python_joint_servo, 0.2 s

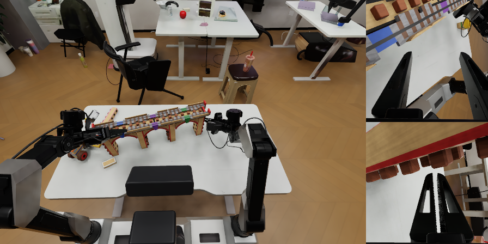R joints 1 126 -60 -38 38 -78, 499 -217 89, 67 66 -34, 57 -16 80, 5. L joints -2 91 -63 14 -48 -24, 324 182 229, 48 -76 -44, -25 -60 76, 52. Camera -86 -54 804, 62 -4 -78, -4 -100 1
right.servo_j([0.017, 2.199, -1.050, -0.661, 0.670, -1.358])
right.gripper.move(0.005)
left.servo_j([-0.042, 1.585, -1.092, 0.251, -0.837, -0.425])
left.gripper.move(0.052)

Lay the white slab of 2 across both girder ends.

right.servo_j([0.016, 2.199, -1.050, -0.662, 0.668, -1.358])
left.servo_j([0.025, 1.551, -0.995, 0.248, -0.880, -0.269])
left.gripper.move(0.053)
